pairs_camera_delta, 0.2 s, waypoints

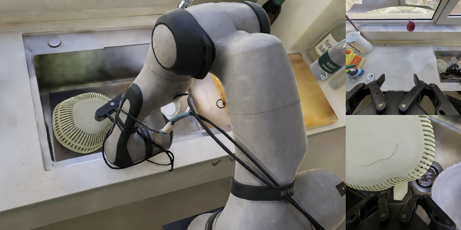R -194 93 1130, -37 39 84, 66 -53 53, 65. L -604 -27 369, -37 -2 93, 92 -16 36, 89. Camera 1073, 26 -45 -85

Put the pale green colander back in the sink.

R: position x=+11 y=-3 z=-20 rotation rx=-0.2 ry=+0.0 rz=+0.0 grip=+1
